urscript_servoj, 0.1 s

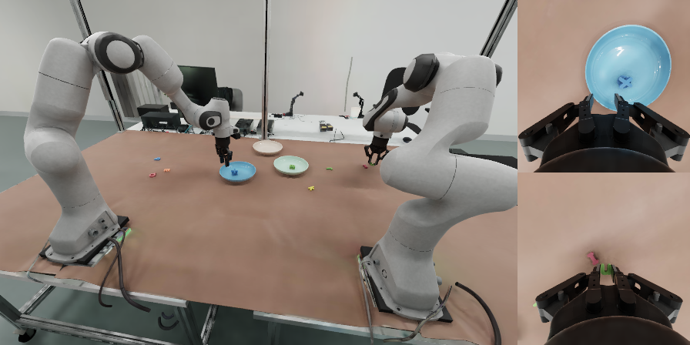R joints -19 42 10 -97 -10 138 -25, 662 -644 55, -1 0 -100, -41 -91 0, 21. L joints -36 30 0 -115 0 144 -40, 488 168 73, -1 1 -100, -66 -75 0, 43. Camera -470 -168 625, 84 13 -53, 16 -99 0
servoj([-0.3248, 0.7406, 0.1696, -1.6904, -0.1662, 2.4073, -0.4446]) # right
rq_move(192) # right
servoj([-0.6339, 0.5226, 0.0042, -2.0041, 0.0033, 2.5171, -0.6970]) # left
rq_move(126) # left

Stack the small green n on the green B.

servoj([-0.2959, 0.7011, 0.1835, -1.7504, -0.1757, 2.4266, -0.4256]) # right
rq_move(255) # right
servoj([-0.5700, 0.4867, -0.0058, -2.0704, -0.0010, 2.5560, -0.5790]) # left
rq_move(125) # left
